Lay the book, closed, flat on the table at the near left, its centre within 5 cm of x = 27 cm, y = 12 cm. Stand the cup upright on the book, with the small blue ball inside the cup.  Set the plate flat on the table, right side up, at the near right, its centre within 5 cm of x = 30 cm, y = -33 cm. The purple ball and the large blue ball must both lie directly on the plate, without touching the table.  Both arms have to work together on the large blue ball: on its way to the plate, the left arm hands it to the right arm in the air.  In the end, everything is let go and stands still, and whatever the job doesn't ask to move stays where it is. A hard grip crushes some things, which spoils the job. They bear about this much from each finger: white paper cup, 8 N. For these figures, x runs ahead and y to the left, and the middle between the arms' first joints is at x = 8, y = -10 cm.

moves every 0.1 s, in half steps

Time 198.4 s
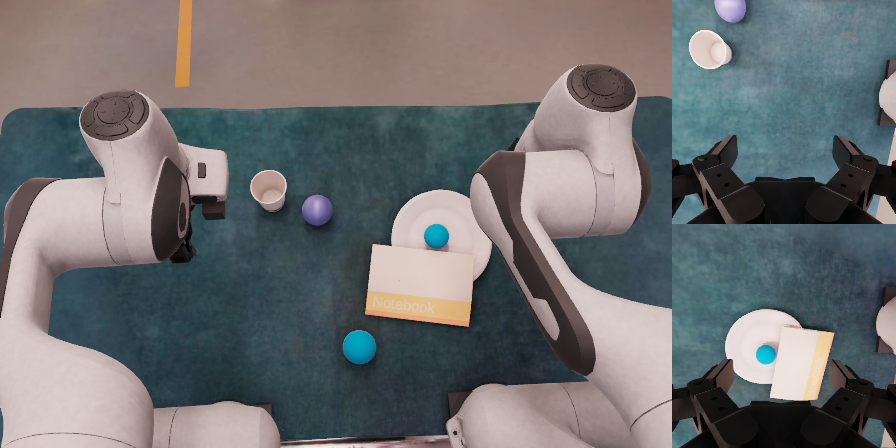C572 R571718330501600497504497400085e577629214 L444717321500600497507497400085e453629206

R488526505500494500485 L472500498500500500460
R476552509501488502485 L445500497500500500460
R469572513501486502488 L424500496500500500460
R471568512501486502500 L429500497500500500465
R472560513503486500500 L435500500500502500475
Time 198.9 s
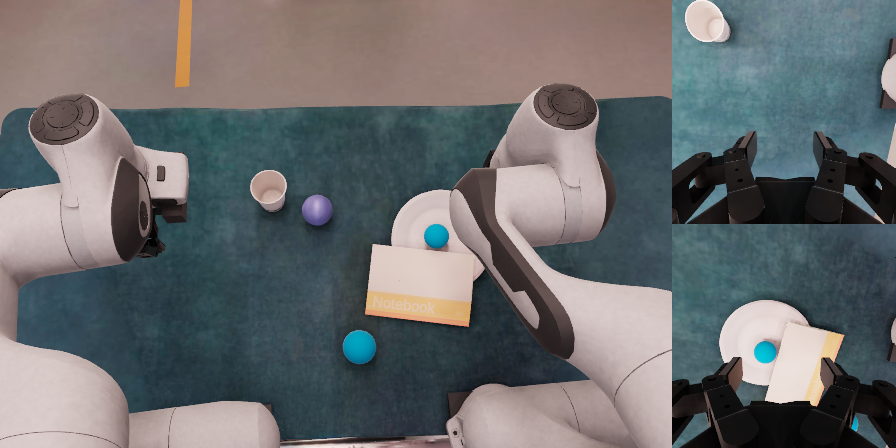C572 R565731331501600497515497401070e577626222 L430717320500600497507497400047e453629207

R469560513503486500500 L432500500500502500485
R471564512501486502500 L429500497500500500494
R471564512501486502500 L431500498
R472564513501486502500 L433500498
R471564512501486502500 L431500498
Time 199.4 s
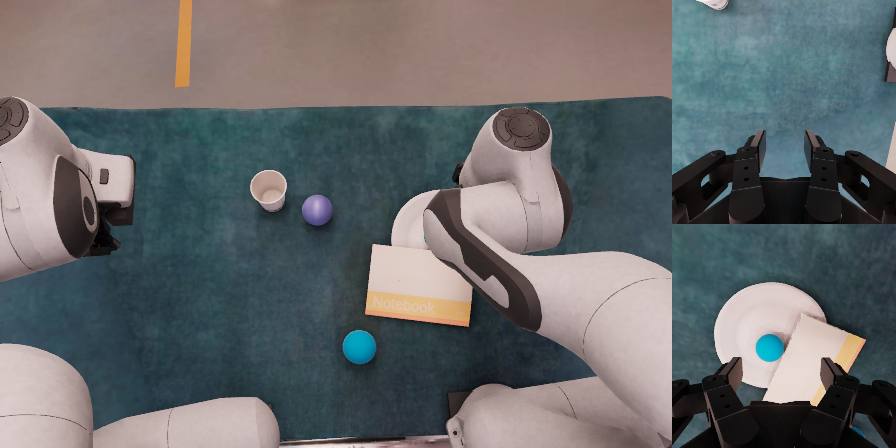C572 R558747334501600499528498404070e576623235 L413717319500600497507497400036e453627210

R484536508501492502500 L459500498
R485530507501494502500 L486500502
R482530507501492502500 L505500503
R480542507500490500500
R488528505
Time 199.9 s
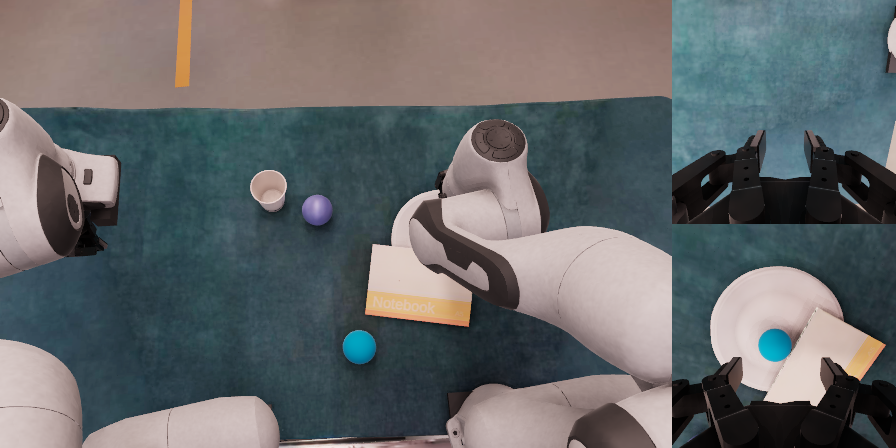C572 R554756335500600499534499406070e575621245 L409717319500600497507497400036e452627212

R492516506501496502500
R491514505
R490522503500496500500
R491520502
R494512505502496499500
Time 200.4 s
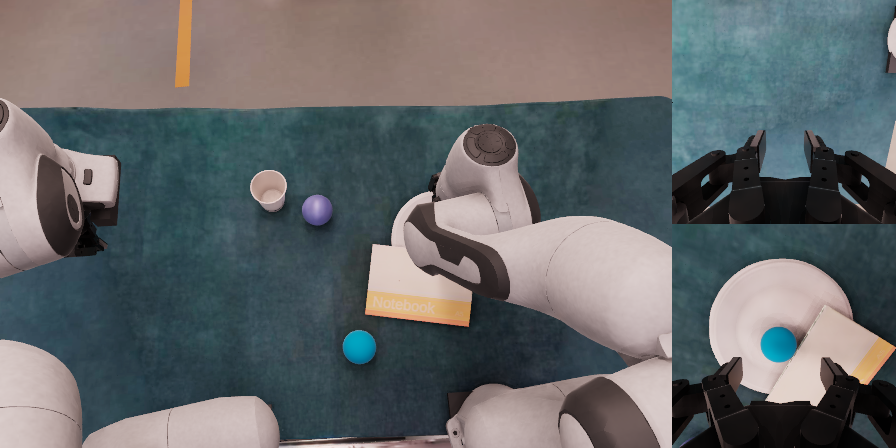C572 R552760336500600499537499407070e573621251 L409717319500600497507497400036e452627212

R494512505
R493516504500496500500
R493516504
R495508504
hold
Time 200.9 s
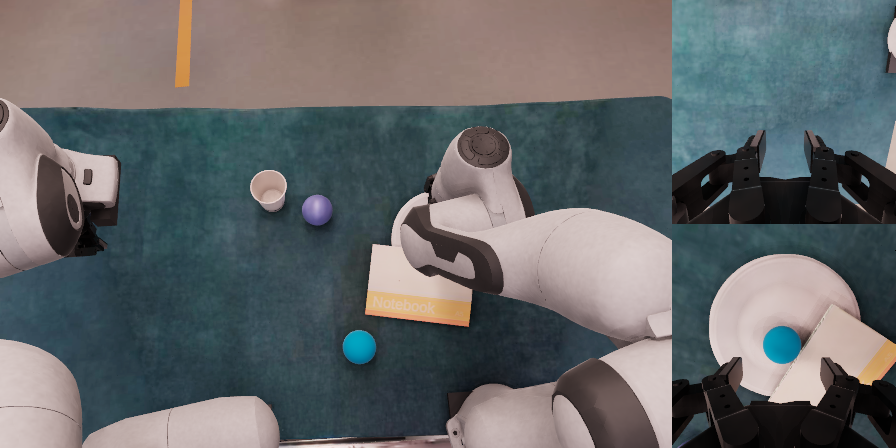C572 R551763337500600499539499408070e572622255 L409717319500600497507497400036e452627212

hold
hold
R500522500
R500538500
R500548500
R501526502
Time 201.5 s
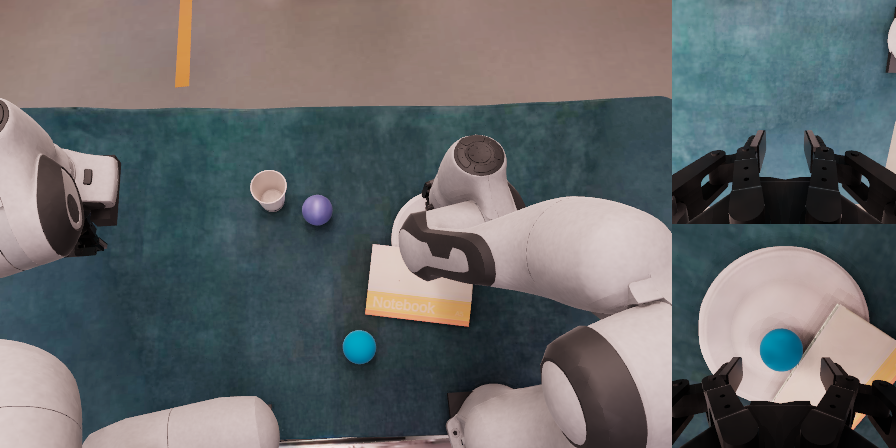C572 R551770337500600499539499408070e571623262 L409717319500600497507497400036e452627212

R501514502
R501516502503498500500
R501522502
R503522500
R503516500
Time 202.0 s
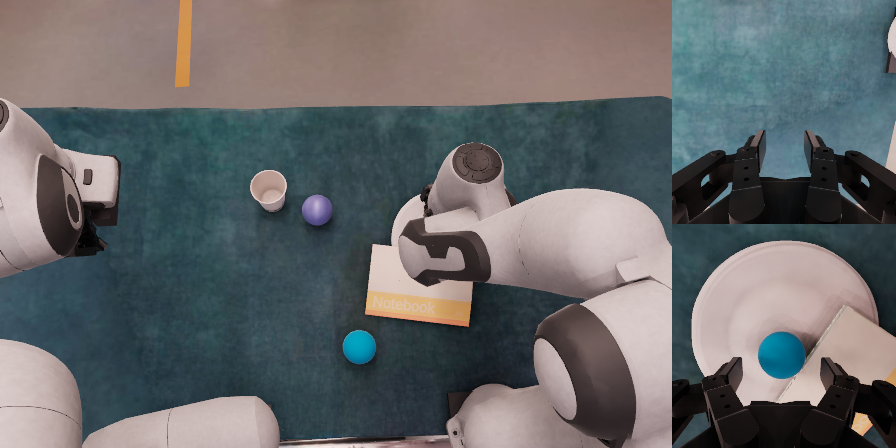C572 R551774337500600500540501408070e570623266 L409717319500600497507497400036e452627212

R503514503
R501516502
R501514502
R501508502
R501502502
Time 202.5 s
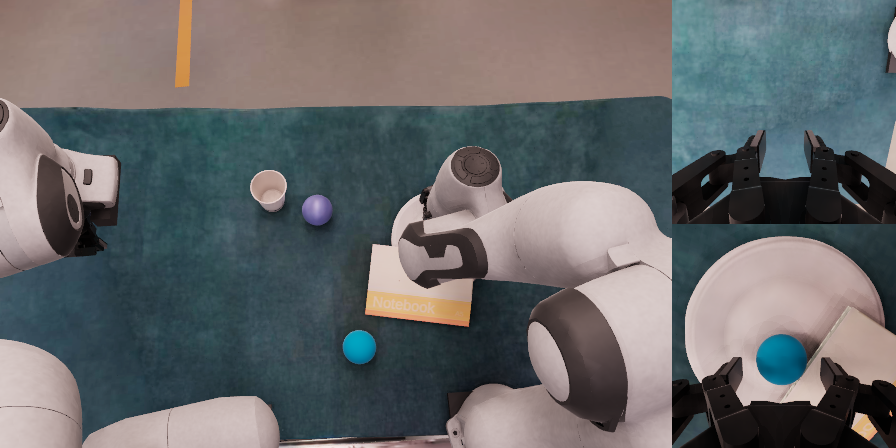C572 R551776337500600501540501408070e570624269 L409717319500600497507497400036e452627212

hold
hold
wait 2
R503500500500500500460
R503500500500500500460
R500500500500500500460
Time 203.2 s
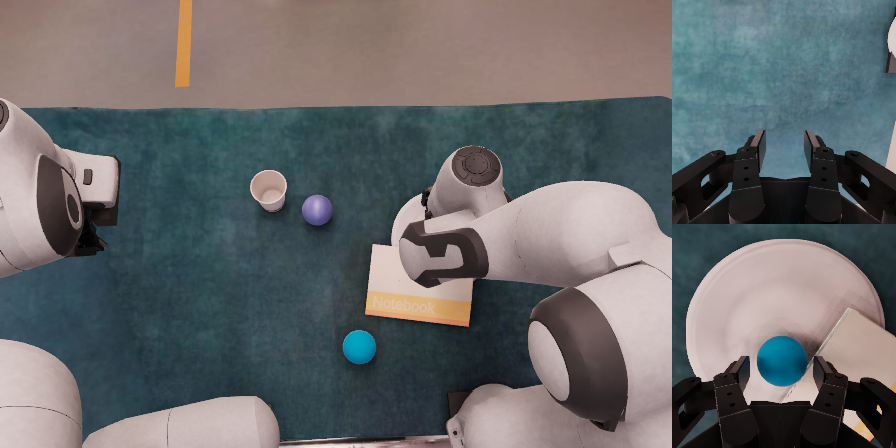C572 R551776337500600501540501408057e570624269 L409717319500600497507497400036e452627212

R500500500500500500460
R500498500500500500460
R500498500500500500461
R500464500500500500464
R500430500498500501464
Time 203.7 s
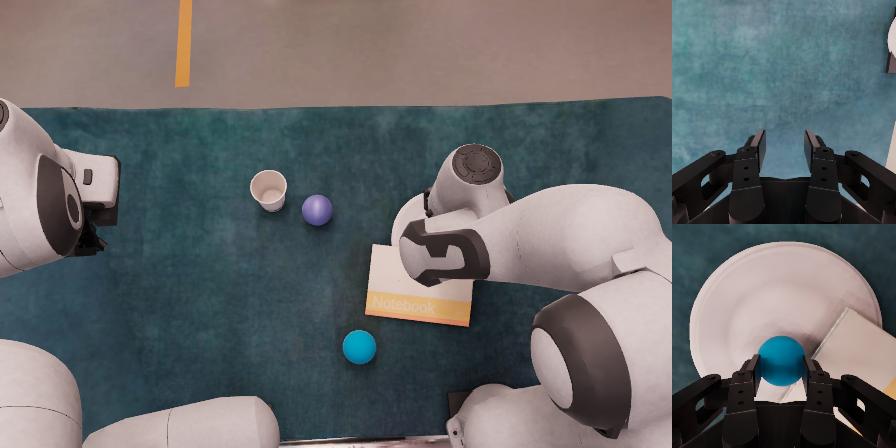C572 R551773337500600501540501408035e570624266 L409717319500600497507497400036e452627212

R499406498498500501464
R499412496
R497456497
R499490498
R497508500
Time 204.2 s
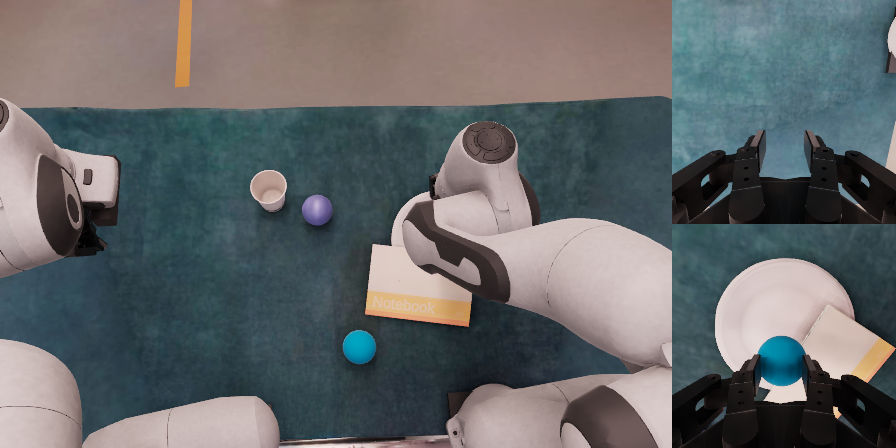C572 R551759337500600500540500408035e574621249 L409717319500600497507497400036e452627212

R497506503
R497498503
hold
hold
hold
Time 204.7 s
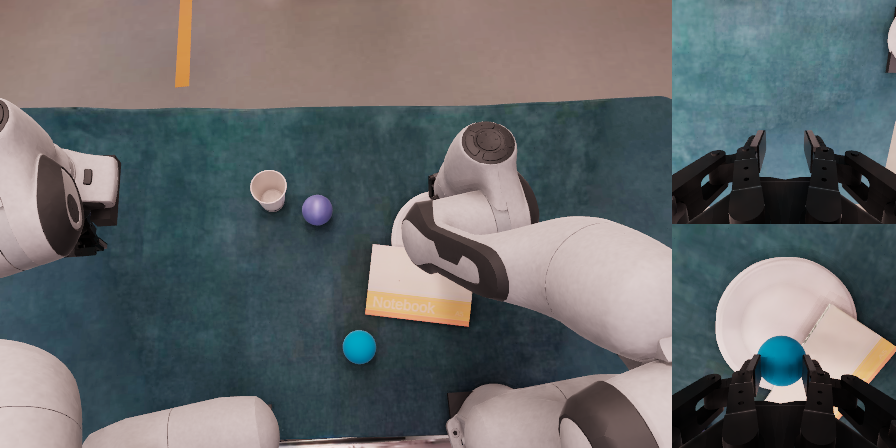C572 R551759337499600500540500408035e573621250 L409717319500600497507497400036e452627212

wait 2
R474488506500494500490
R448478512500488500490
R429472518499484498490
R433476517499484498490
R437482519499486498490
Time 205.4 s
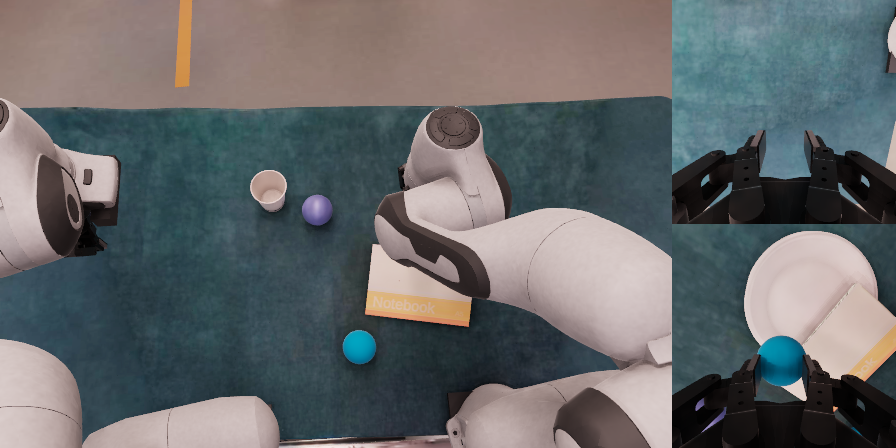C572 R537753340500600500551501414035e572621252 L409717319500600497507497400036e452627212

R439484517500486500490
R434486518499486498490
R434488518499484498490
R433490520499484498490
R436492520500486500490
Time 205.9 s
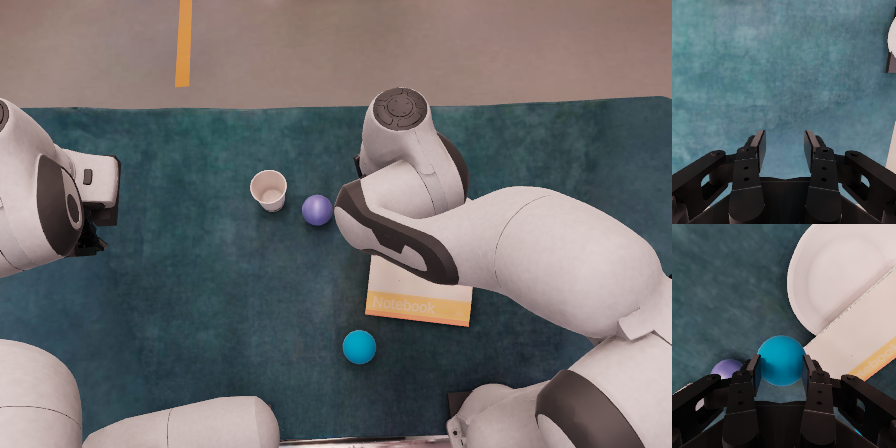C572 R520749345499600500563501422035e568622258 L409717319500600497507497400036e452627212

R436494520499486498490
R434496521499484498490
R431498521499484498490
R433498520500484500490
R434500518502486499490
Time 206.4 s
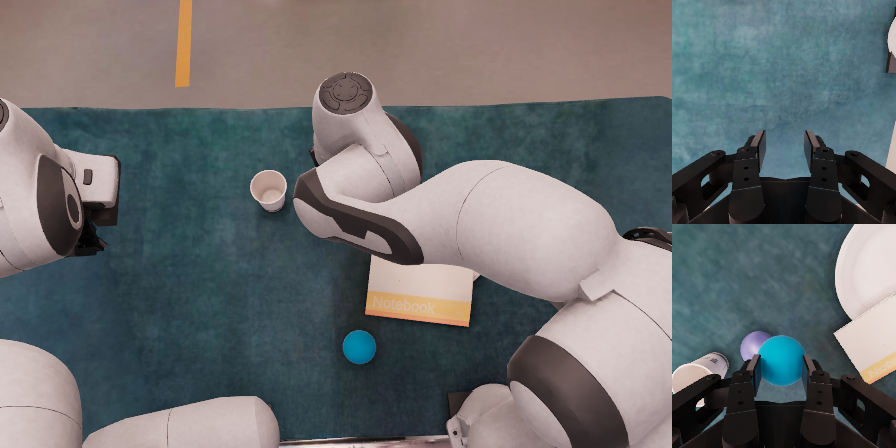C572 R504748349499600500573501431035e563624266 L409717319500600497507497400036e452627212

R434500521500486497490
R434504521499486498490
R433506522499484498490
R434510521500484500490
R433512520500486497490
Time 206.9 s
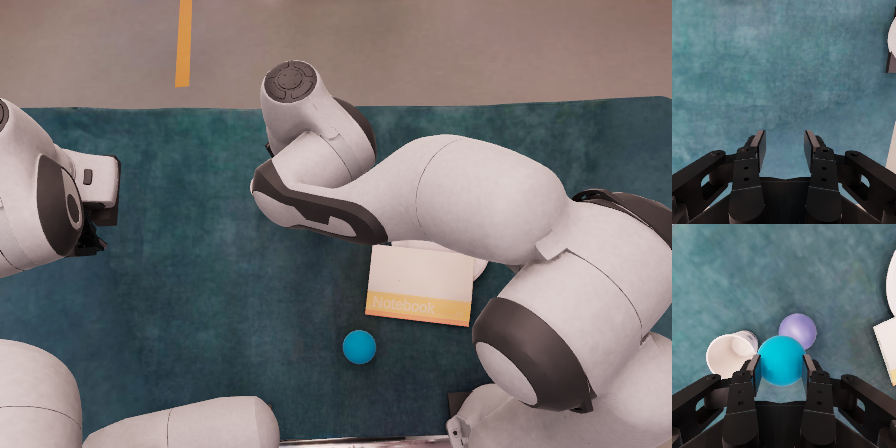C572 R486749354499600500582501442035e557629277 L409717319500600497507497400036e452627212

R439512520500486500490
R449512517499488498490
R462510514500492500490
R481506508
R482506507502496499490
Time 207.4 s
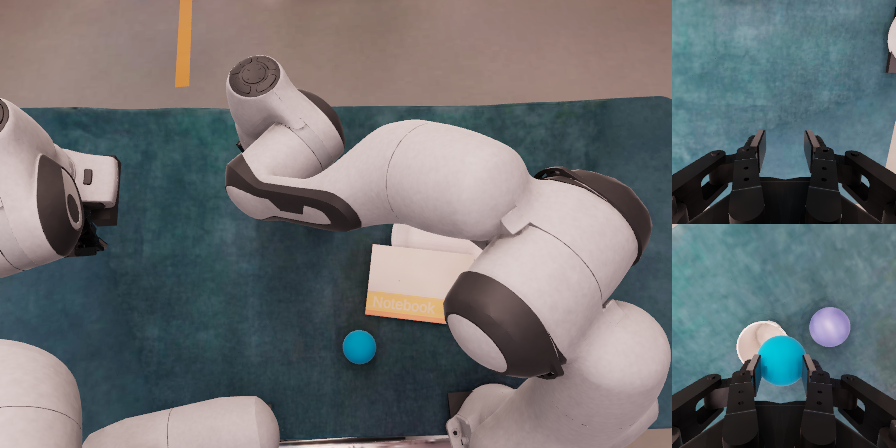C572 R474751357499600500587501450035e551634284 L409717319500600497507497400036e452627212

R482506507502494499490
R477508506
R482508507499496498490
R490506506
R487504506
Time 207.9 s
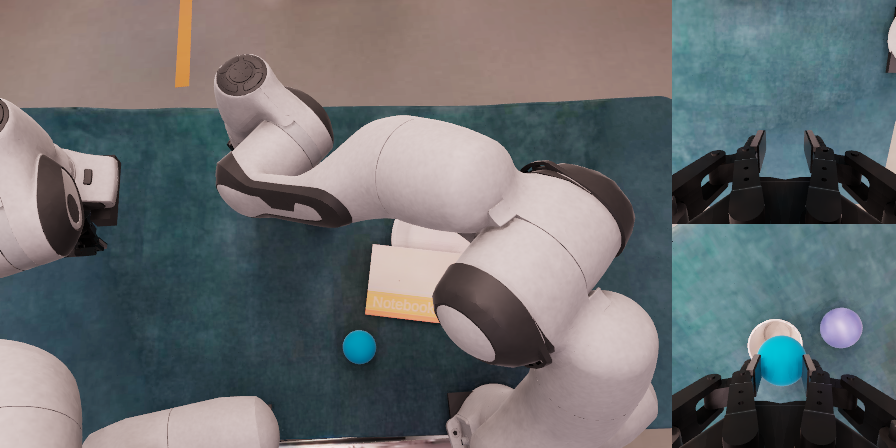C572 R470753358500600500589500454035e549636287 L409717319500600497507497400036e452627212

R485506504500496500490
R487506506
R493504504
R497502503
hold
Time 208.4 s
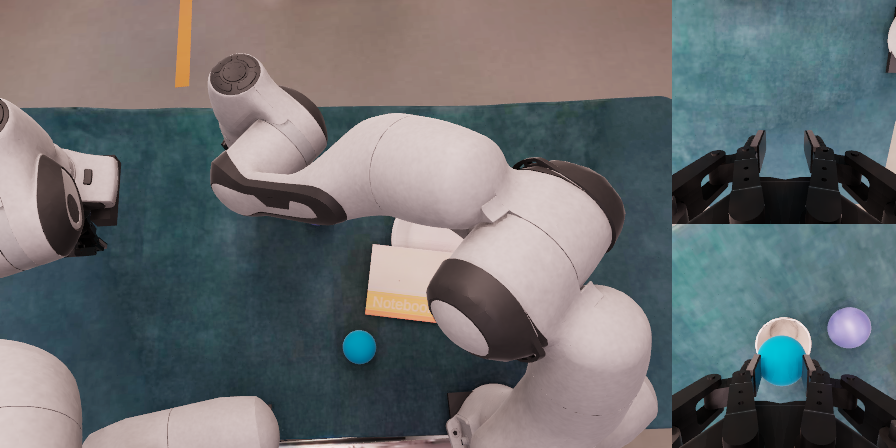C572 R468753359499600499589500455035e548637288 L409717319500600497507497400036e452627212

hold
hold
hold
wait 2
R501520502
R501536502
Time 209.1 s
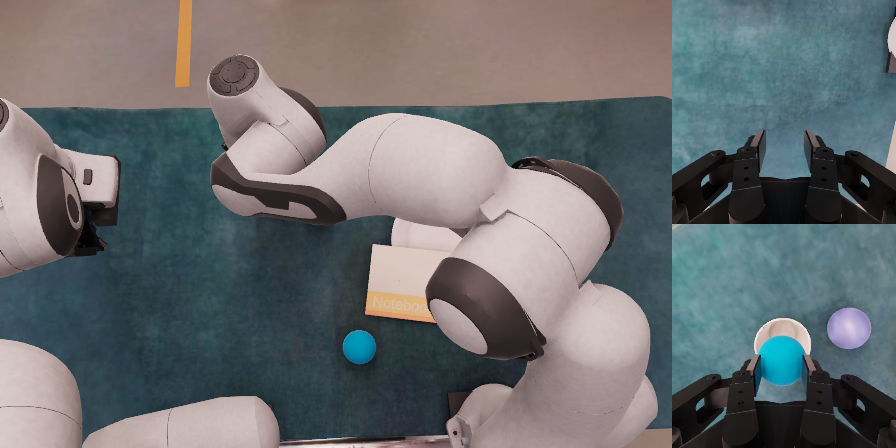C572 R468755359500600499589500455035e547638289 L409717319500600497507497400036e452627212

R501542502
R501524502
R501512502
R500512500
R500520500
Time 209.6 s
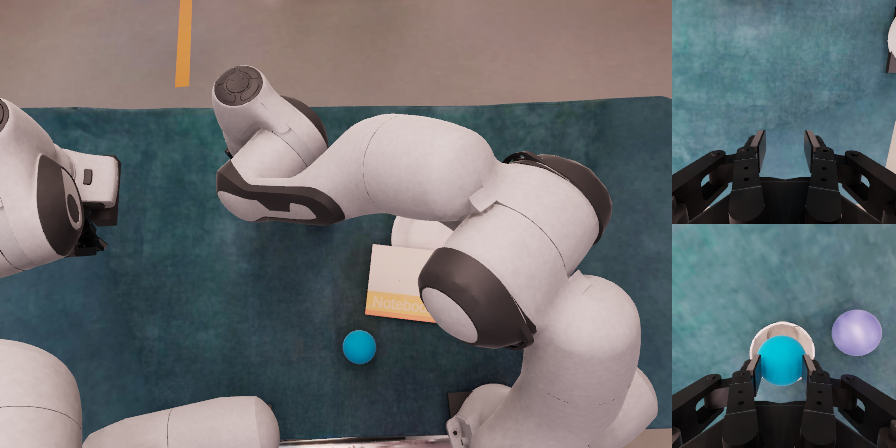C572 R468761359500600499589500455035e546640291 L409717319500600497507497400036e452627212

R500520500
R501514502
R500514500
R500516500
R500512500
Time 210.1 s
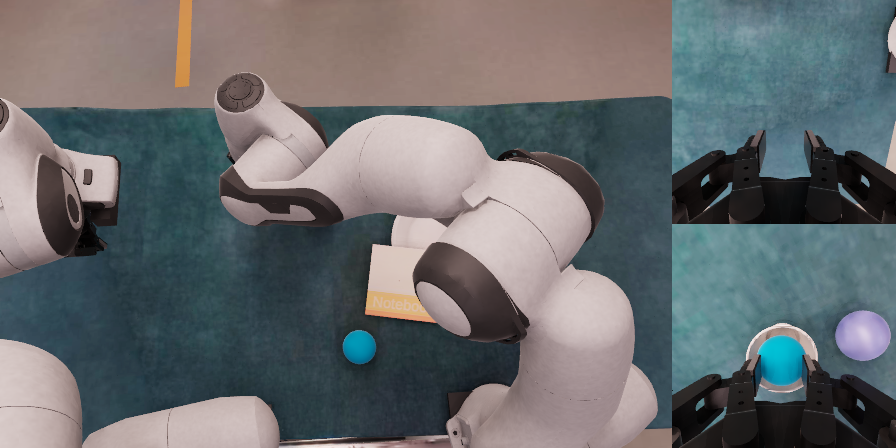C572 R468765359500600499589500455035e545642293 L409717319500600497507497400036e452627212

R501504502
hold
hold
hold
hold
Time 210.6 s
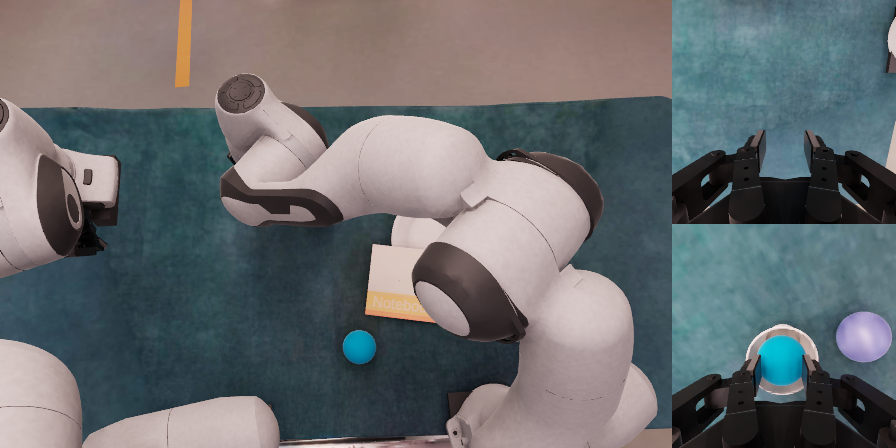C572 R468766359500600500589500455035e545642293 L409717319500600497507497400036e452627212

hold
hold
R500500500502500499523 L525512505494498500500
R500500500502500499523 L553524510487498497500
R506472500500500500523 L572532518483498496500
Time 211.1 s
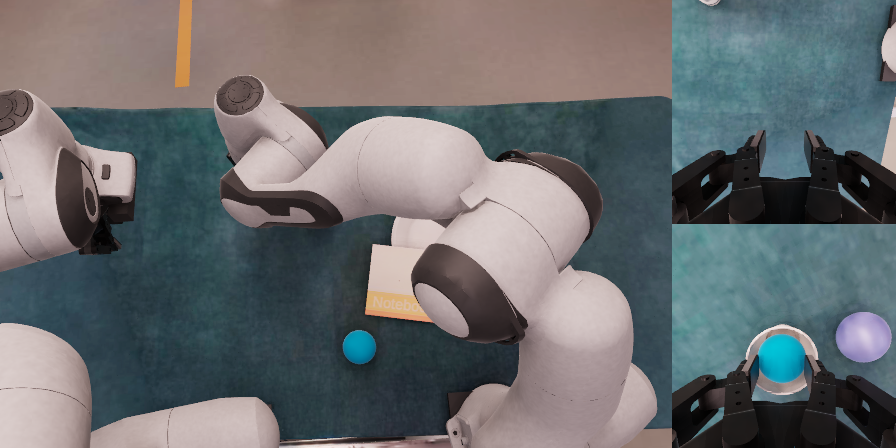C572 R468765359500600500589500455046e545641292 L416720320501600491508491401036e452625215

R511446501500500500516 L568528519485496497500
R531444500500500500507 L561520514485496497500
R544468497 L564522511486496496500
R561498498 L567524514486496496500
R565502503 L564524514485496497500
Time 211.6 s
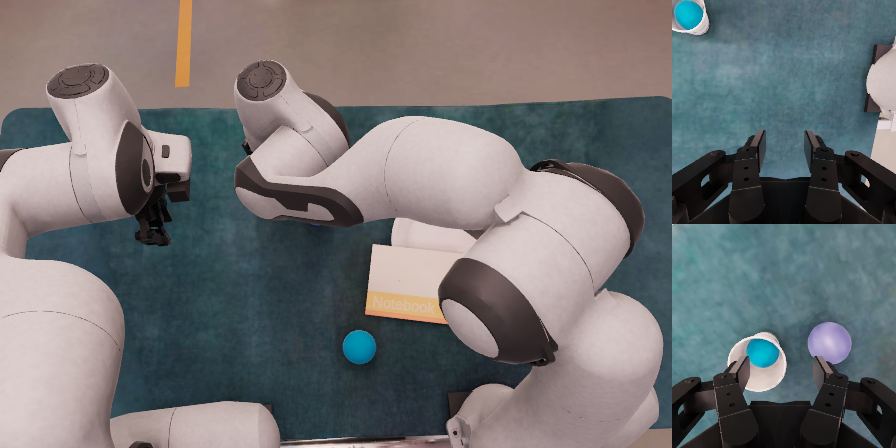C572 R477757360500600501589500455058e550635287 L431727323503598479510479403036e450623226

R565496503 L564522514483496496500
R564496501 L565522516485496494500
R564500501 L563524515486496496500
R567500502 L564524514485496497500
R565500503 L567522514485496497500
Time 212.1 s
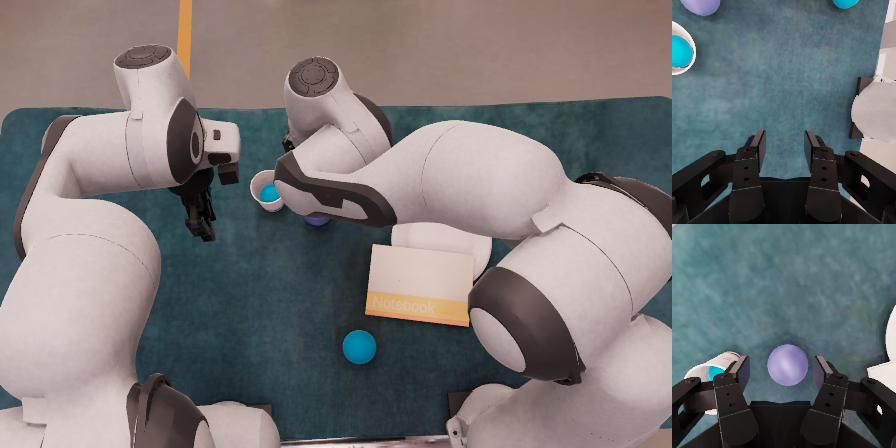C572 R496756361500600501589500455058e558631282 L449734327507593464513464408036e450621242

R565498503 L565522516485496497500
R564500501 L564524514486496496500
R564498501 L564524514486496496500
R564498501 L564524514485496497500
R565498503 L564522514485496497500
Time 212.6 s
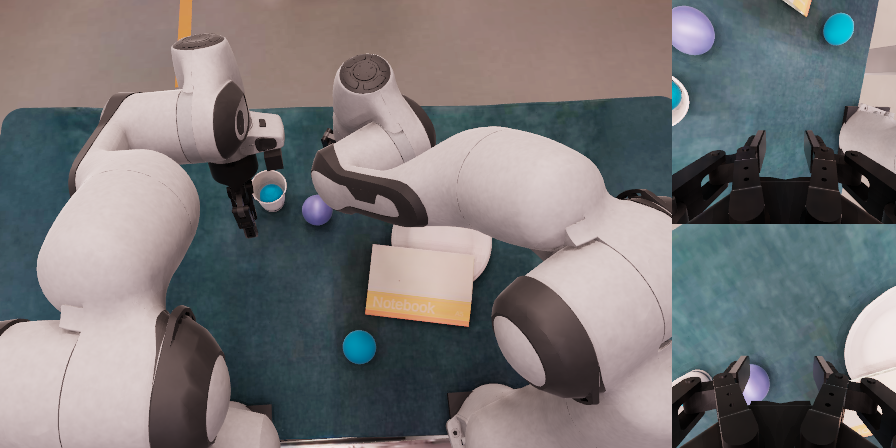C572 R511756362500600501589500455058e562628277 L464740330511588454515452413036e452623256

R565500503 L565522516483496496500
R565500503 L564522514483496496500
R564498501 L563522515485496497500
R564498501 L565522516486496496500
R565498503 L565522516485496497500
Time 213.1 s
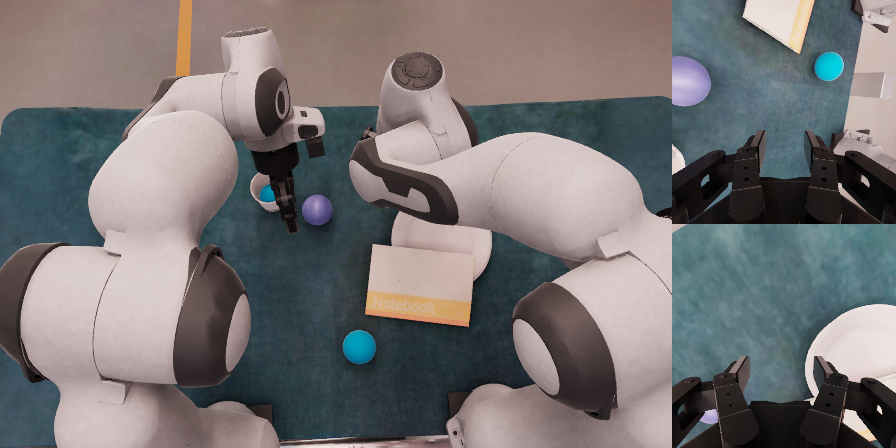C572 R531756363500600501589500455058e567625273 L483747334516579441516439422036e455629274

R564498504 L564522514485496497500
R564500504 L564522517485498497500
R562498503 L565522516485496497500
R565500503 L563522515485496497500
R565498503 L564522517485496497500
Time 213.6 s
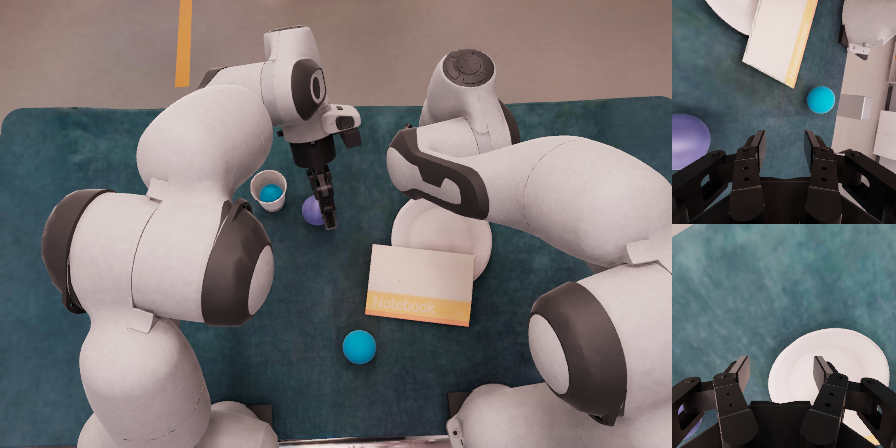C572 R548755364500600501589500455058e570624270 L499754337520570431516428432036e459638289

R565498503 L563522515485496497500
R564498504 L563524515485496497500
R537500503 L553532513485496497500
R508500501 L549536511485496497500
R490500498 L537540510486498496500
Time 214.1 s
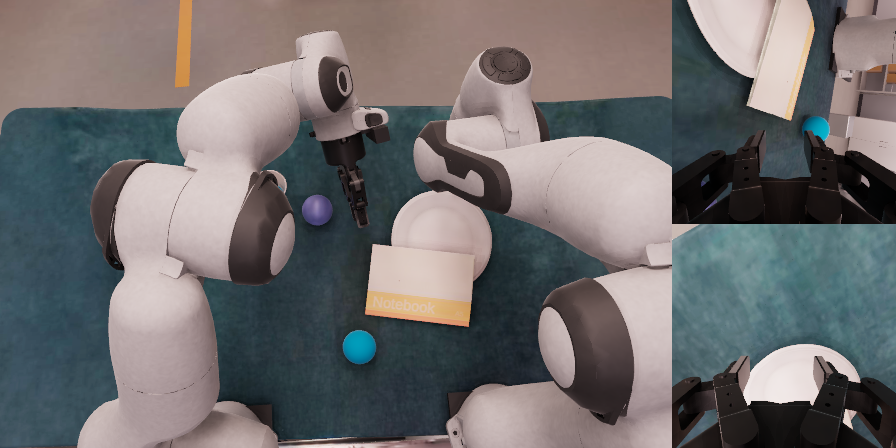C572 R558755364500600501589500455058e572624269 L512761340524560424516420442036e463649301

R494500500 L529536510487498497500
L521530506492498499500
L515522506494498500500
L510518502494498500500
L507516502
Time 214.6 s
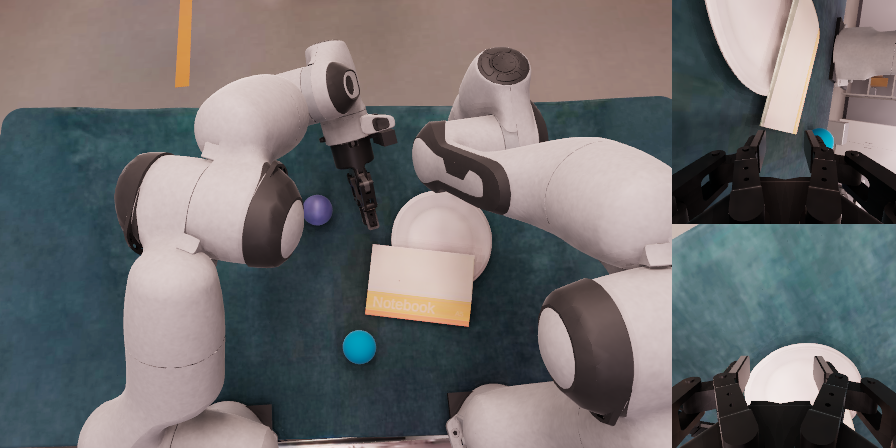C572 R558755364500600501589500455058e572624269 L517769341526553420516415449036e465659308

L505514503496500498500
L505510503
L505512503497500500500
L506514500496498501500
L506512500
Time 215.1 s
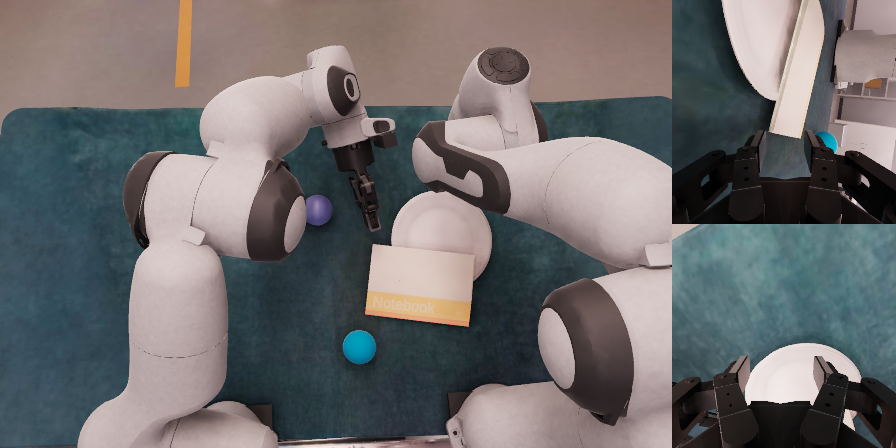C572 R558755364500600501589500455058e572624269 L518773341527551418516414452036e465663311

L504504502
hold
hold
hold
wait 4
L502512490
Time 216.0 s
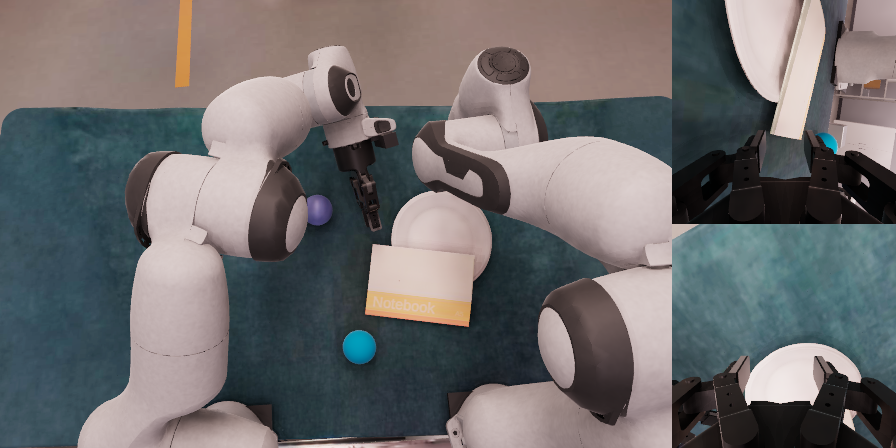C572 R558755364500600501589500455058e572624269 L519774341527550418516414452036e466664311

L506524482
L509534477
L510532478
L509522479
L509512479
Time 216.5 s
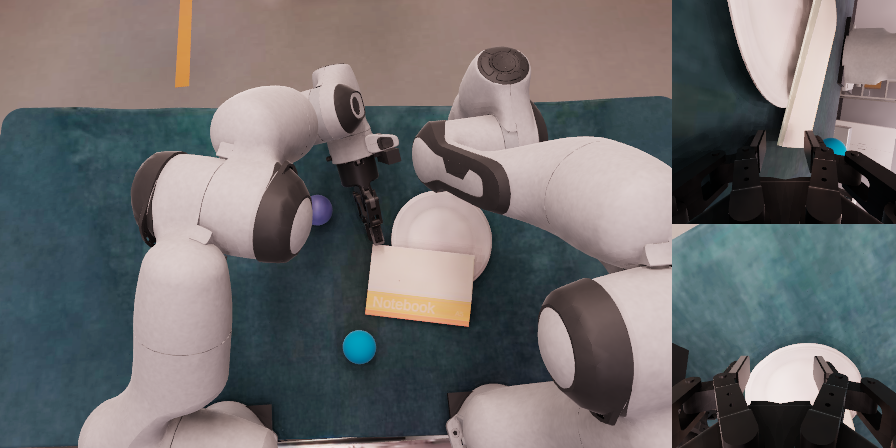C572 R558755364500600501589500455058e572624269 L521780336527550418516413453036e467665311

L505504488
L505502488
L505502488
L507504484
L505502491
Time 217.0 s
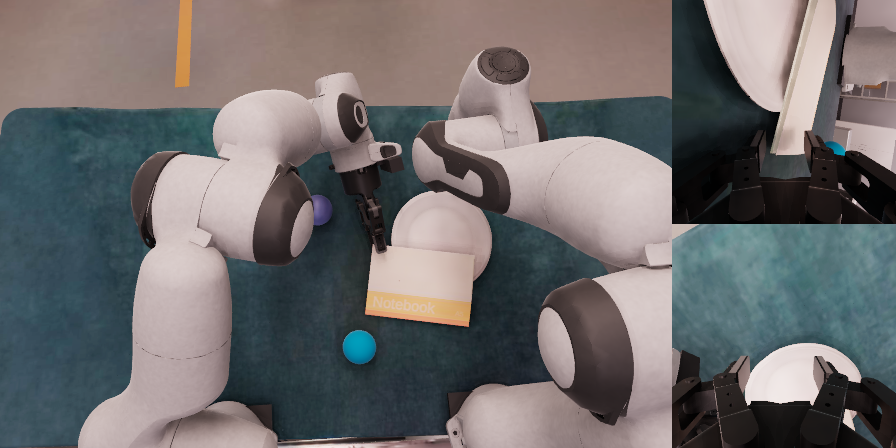C572 R558755364500600501589500455058e572624269 L522781332527550418516413453036e467663310

L504500492
L502500490
L504500486
L507500489
L506500495
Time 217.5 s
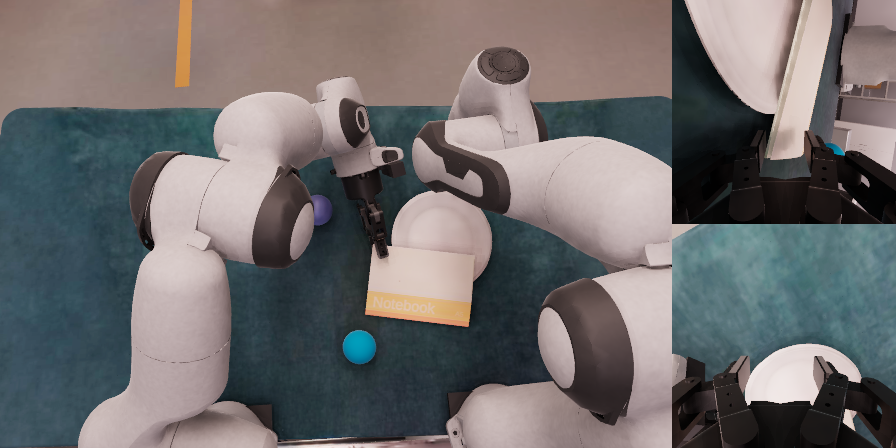C572 R558755364500600501589500455058e572624269 L523781329527550418516413453036e468662309

L502502499
hold
hold
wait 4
L501500502499500498464
L501500502499500498464
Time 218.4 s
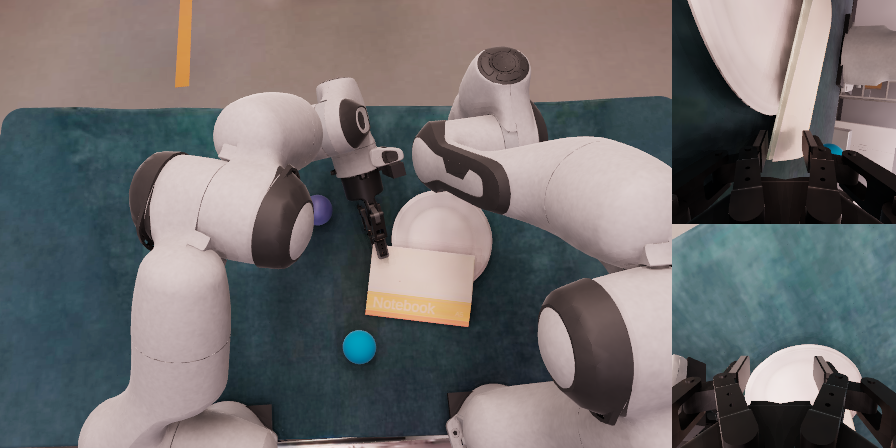C572 R558755364500600501589500455058e572624269 L523781329527550418516413452027e467661309

L501500502499500498468
L501498502500500500478
L500498503500500500487
L500504503501500502488
L498484507494500500488
